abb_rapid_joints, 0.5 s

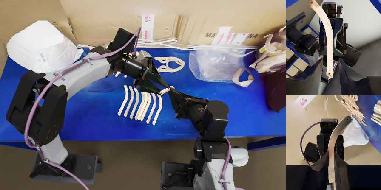R joints 1 41 12 3 -25 116, 264 -125 151, 81 43 -40, -57 39 -73, 8. L joints -27 108 70 -23 66 -72, 262 -90 174, -23 -91 -35, 55 -42 72, 28. Camera 11 -41 815, 33 2 -94, 8 -100 1
T_ROB_R: MoveAbsJ [1.1,41.2,12.5,2.7,-24.9,116.2], vmax, fine, tool0;
T_ROB_R: g_MoveTo 8.3;
T_ROB_L: MoveAbsJ [-26.7,107.6,70.3,-22.7,66.0,-71.8], vmax, fine, tool0;
T_ROB_L: g_MoveTo 27.9;

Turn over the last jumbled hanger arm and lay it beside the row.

T_ROB_R: g_MoveTo 0.0;
T_ROB_L: MoveAbsJ [-26.7,107.5,70.1,-22.7,65.2,-71.8], vmax, fine, tool0;
T_ROB_L: g_MoveTo 28.1;
